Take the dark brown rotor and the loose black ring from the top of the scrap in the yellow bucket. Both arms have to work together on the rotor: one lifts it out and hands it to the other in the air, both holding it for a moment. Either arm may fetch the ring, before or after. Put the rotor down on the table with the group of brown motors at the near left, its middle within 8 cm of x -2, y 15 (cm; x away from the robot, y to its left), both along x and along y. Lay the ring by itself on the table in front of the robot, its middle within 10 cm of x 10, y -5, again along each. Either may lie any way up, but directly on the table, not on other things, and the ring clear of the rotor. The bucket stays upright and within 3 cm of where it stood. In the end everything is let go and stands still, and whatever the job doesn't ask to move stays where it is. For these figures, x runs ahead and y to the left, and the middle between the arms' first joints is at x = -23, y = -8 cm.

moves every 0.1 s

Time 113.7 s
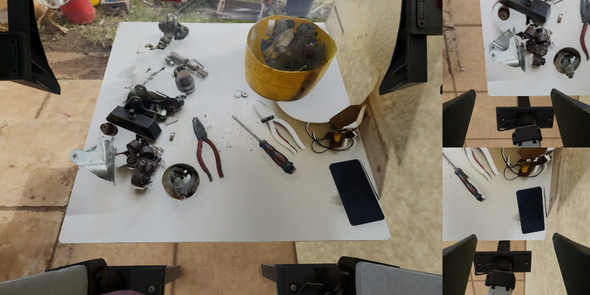C564 R569560309500590544600499502087 L430558307501588547600499501087

R498503511500500500460
R497507522501500500460
R494513540502500500477
R492515552
R490519561502501499500
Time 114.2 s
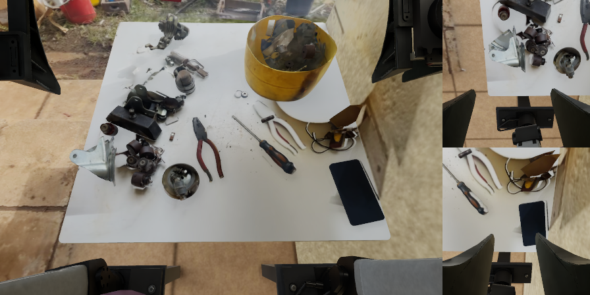C564 R567567322498590543600500504047 L430558307501588547600499501087

R491518568504502499500
R491515571506502499500
R491514570506502499500
R491515570507502499500
R490518571507502499500
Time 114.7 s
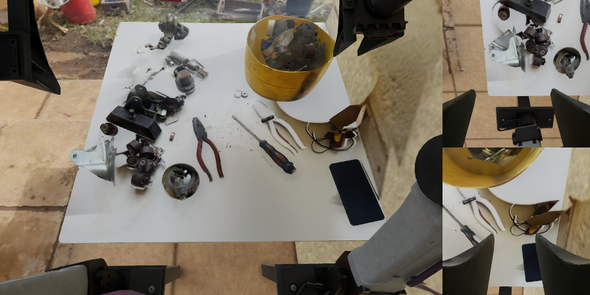C564 R563578347498590544600499505047 L430558307501588547600499501087

R491521569506502499500
R491524569506502499500
R492523558506502499500
R494523545504502499500
R496515529504502499500
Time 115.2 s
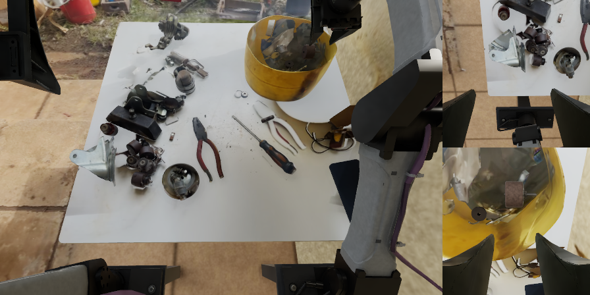C564 R560594373499589546600498505047 L430558307501588547600499501087

R497509522505501499500
R498499513505501499500
R497497508503501500500
R497498506
R497498506
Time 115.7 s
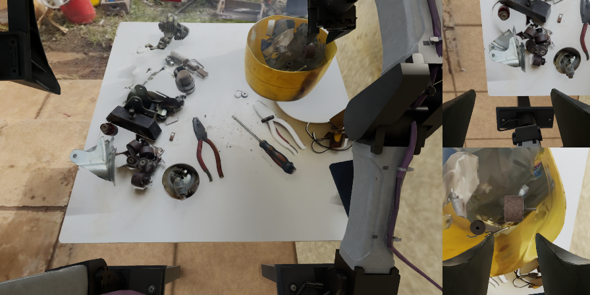C564 R560595376500588548600498505047 L430558307501588547600499501087

R497497505
R497495505503501500500
R497496504
R498498503
R500498502
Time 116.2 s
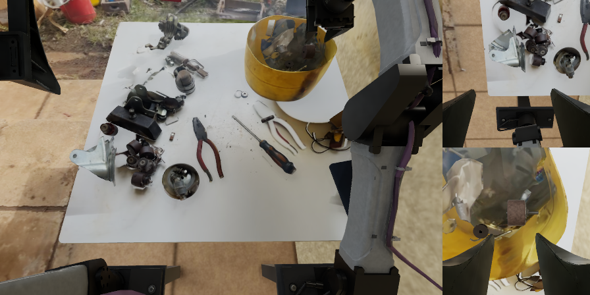C564 R559595378500587550600498504047 L430558307501588547600499501087

hold
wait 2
R501508503500501500500
R501516506500502501500
R501520504
R501514502
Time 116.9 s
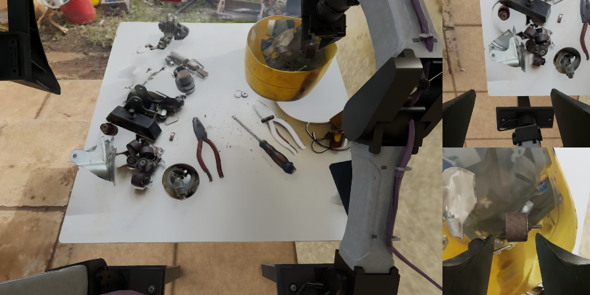C564 R559602380500587549600498503047 L430558307501588547600499501087

R501503501
R501494499
R501486500503500500500
R501485499
R501483499503500500500
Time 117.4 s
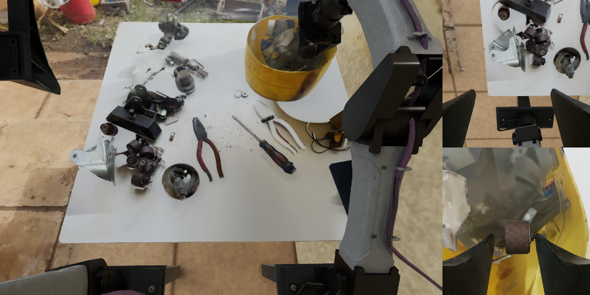C564 R559608381500588547600498502047 L430558307501589547600499501087

R501483499503500500500
R501483499503500500500
R501483499503500500500
R501483499503500500500
R501484500503500500500
R501487501503500500500
R501492501
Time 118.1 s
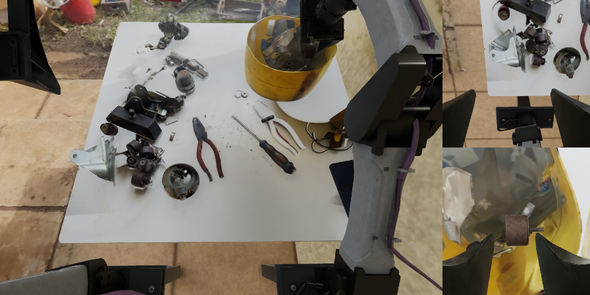C564 R559604380500587549600498502047 L430558307501589547600499501087

R501497501
hold
R501502501
R501503501
R500503501
R500503501
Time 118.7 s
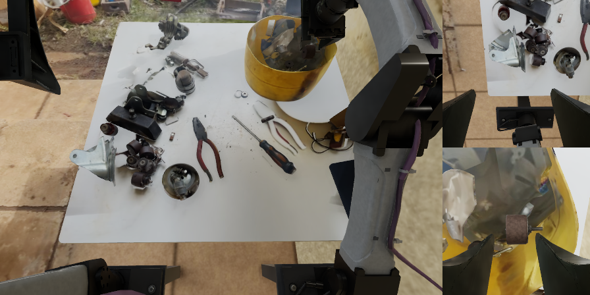C564 R559603381500587550600498502047 L430558307501589547600499501087

R500503500
R500503500
R500503500
R500503500
R499503500
R500503500
R500503500
R500503500
R500502500
R500503500500500500460
R500504500500500500460
R499505500499500500472
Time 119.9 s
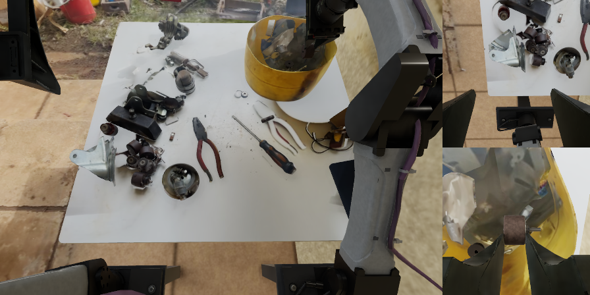C564 R559603381501586551600498502024 L430558307501589547600499501087

R500505497498500500477
R500504498498500500477
R500504498498500500477
R500504498
R500504499
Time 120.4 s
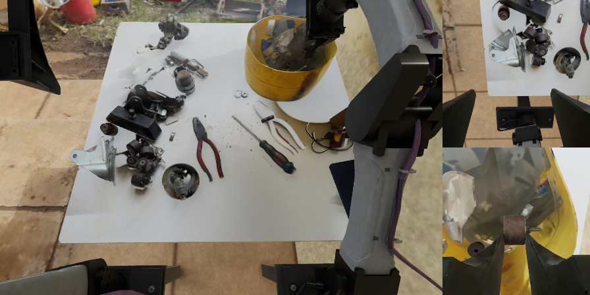C564 R559603381501586551600498502024 L430558307501589547600499501087

R498493494499500502490 L506502501503504497500
R497483489499500503490 L513504503506508494500
R489468477498500511490 L526504504511515488500
R480453469498500518490 L536501503516521484500
R468442458498502531490 L545500503519526480500
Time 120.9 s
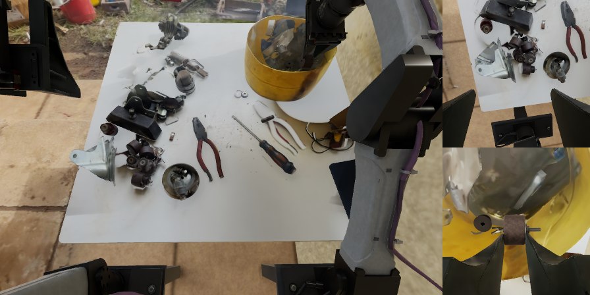C564 R557603372495592540600504503024 L435562309513585552599491490087

R460431456501503539490 L550500503520529477500
R452433448499504546490 L555502504521531476500
R445445442495503551490 L558502504521532475500
R439460442491502553490 L561500502521533474500
R437468442488501555490 L564499501521534474500
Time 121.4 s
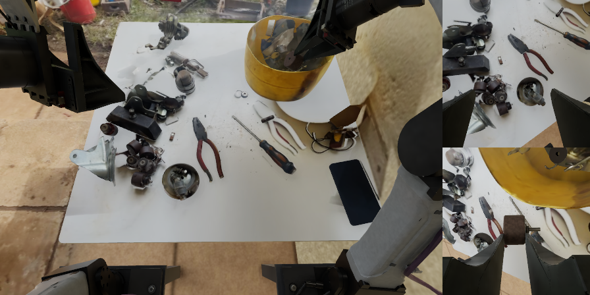C564 R541585351449578536582556494024 L454568316556557560582473450087

R436469442487501556490 L570499499520535474500
R436466441487501556490 L573499497518534474500
R434464440486500557490 L574499495515532475500
R433463437483498557490 L573501493510530476500
R435468438478495551490 L564505492501524480500
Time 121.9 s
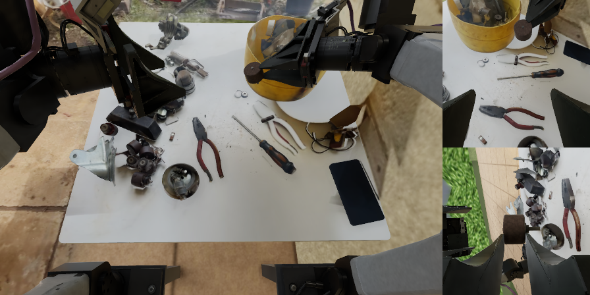C564 R521581338416537540539592496024 L479568322586520547550484415087

R443475440470492544490 L555512492493519485500
R459485457468493531490 L543510494491512490500
R472493472468495520490 L535507497492508494500
R485495484477497511490 L525504498494504496500
R493497490485498506490 L518503501496501498500
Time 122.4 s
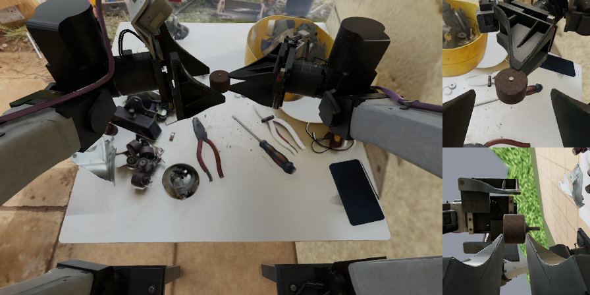C564 R503574325405509530502598478024 L497572322595509530531477408087

R497501493490499503490 L510501502497500499500
R498501493494498502490 L505501502
R498502493496498501490 L502499502
R498502493497498501490 L502497501
R498502493 L502497501
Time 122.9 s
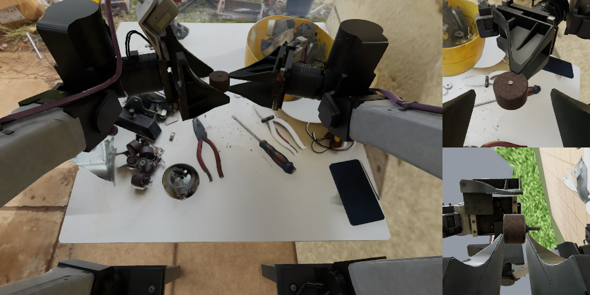C564 R503575325405509529501596471024 L499573322595509530531474409087

R498500494 L502497501
R499498496 L502497501
R500497498 L501497502
R500497499 L501497502
R500498499 L500496501
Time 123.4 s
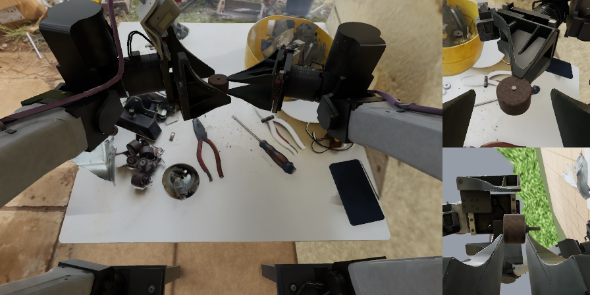C564 R503575324404509528500595470024 L499573322595510529531473409087

R500498500 L500496501
L500496501
L500496501
L500497501
hold
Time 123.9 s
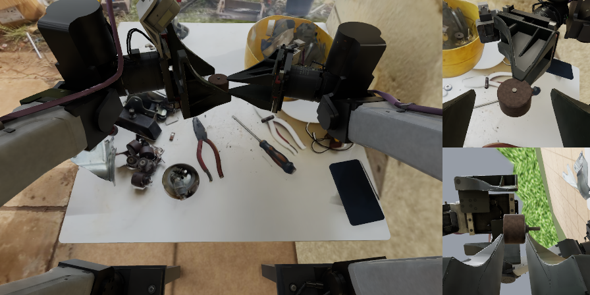C564 R503575324404509528500596470024 L499572322595509530531474409087

hold
hold
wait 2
L500500498500500500460
L500500497500500500460
L500500497500500500460
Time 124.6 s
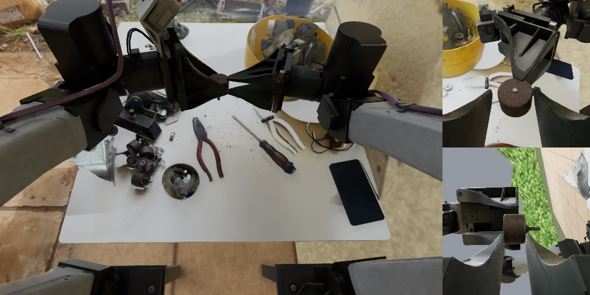C564 R503575324404509528500596471024 L499572322595509529531474408044

L500500497500500500460
L499500498500500500461
L499500498500499500465
L499500498500499500465
L499500498500499500465
L499500498
hold
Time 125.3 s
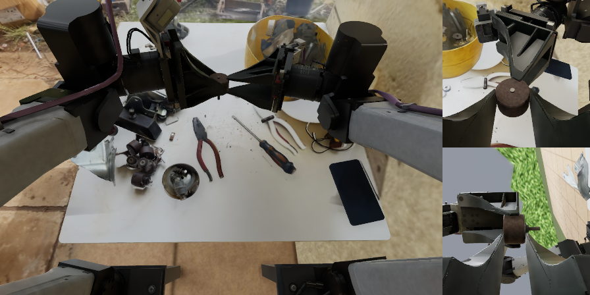C564 R503575324404509528500596471024 L500572322595509529530474408037

L499501499
L499502499
L499502499
L500502500
L500502500
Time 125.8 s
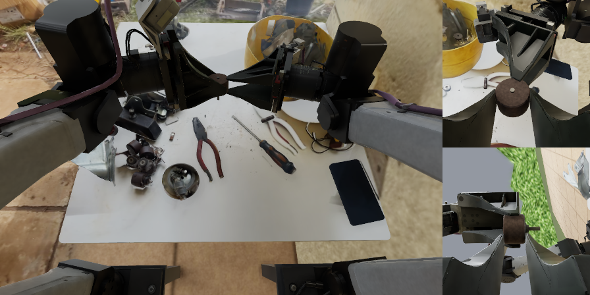C564 R503575323404509527500596471024 L499572322595509530531474408037

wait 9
R500500500500501500523
R500500500500501500523
R500501500500501500520
R500501500
R500501500 L500498500
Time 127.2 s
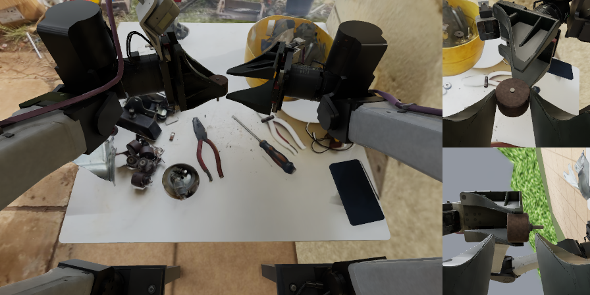C564 R503574323404508527500596472046 L499573322595509531532474409037

L500498500
L500498500
R511501500500500497500 L489498496501501501490
R522501500501500495500 L478498491501502503490
R536498509508499484500 L462499480502505510490
R544491518517496475500 L451495472507508517490
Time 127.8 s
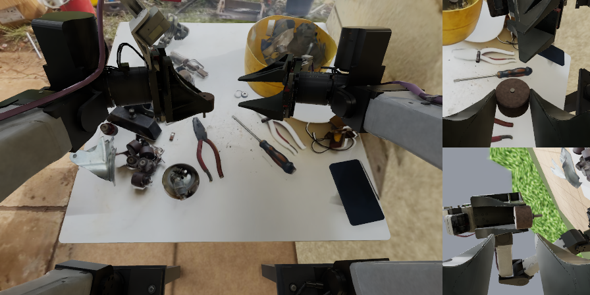C564 R510578323406524526508587451046 L491580315593524527535457417037

R545487530532491466500 L448490468517515526490
R544497541539488460500 L448489472529522532490
R543516549535488455500 L449501476532527538490
R544524551530489452500 L446520477528528545490
R543526552525490451500 L448534481525528548490
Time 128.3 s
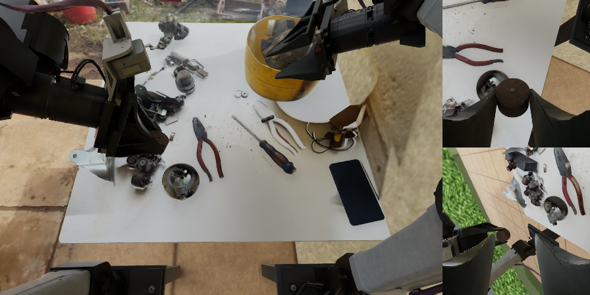C564 R525575336423558527554581478046 L472582297579561508529474408037

R543527552520492451500 L449539480518525549490
R542529553516494451500 L453542471511522549490
R538531552512495451500 L455548462505519550490
R537535553510496451500 L456558463501516548490
R538537555510497451500 L457563468501513547490
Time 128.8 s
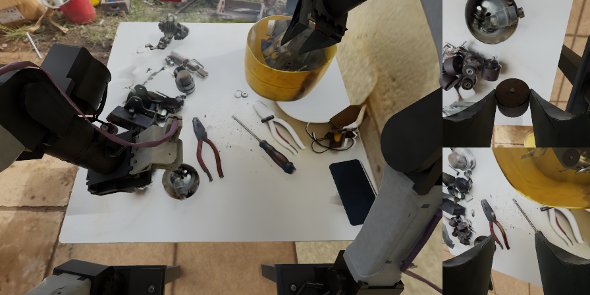C564 R537581355460584538589545496046 L459599285537593500509497400037

R534539548507498459500 L463562476500508538490
R529539540504499466500 L469557482501504530490
R521533529502499477500 L477545490501500520490
R515526522501499485500 L484537492500499513490
R508516514501499491500 L489527495499498508490
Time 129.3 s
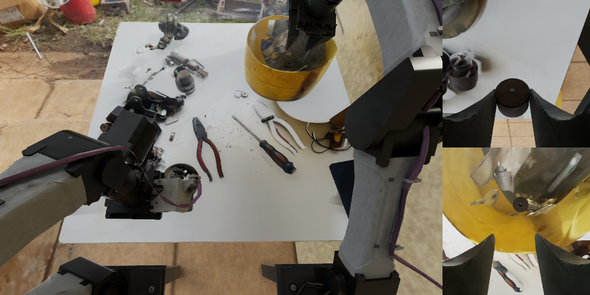C564 R546594369493590543600508500046 L450623279503600500499500400037

R504509510501499495500 L492521494498499506490
R501507506500499496500 L495515495499499504490
R499508505 L496511495499499503490
R498508505 L496507495498499503490
R498509504 L496505496498499502490
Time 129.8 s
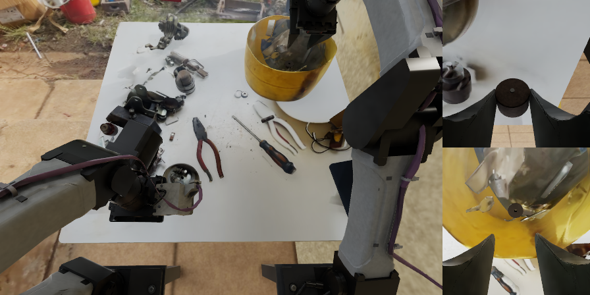C564 R547594370496589545600505500046 L450628278501600500500500400037

R498509502 L497504496
R499506501 L497503496
L497503496
L497503496
L497502497
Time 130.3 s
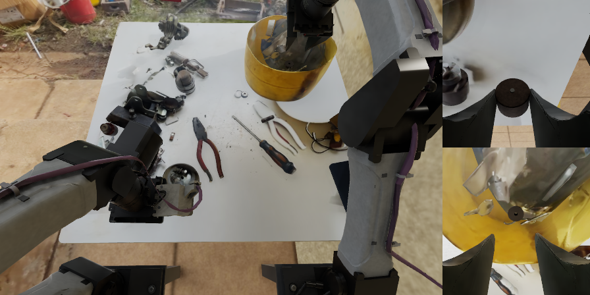C564 R546596371496590544600504501046 L449628278500600499500499400037

L498502498
hold
hold
hold
hold
R500509502497500500500 L500501500
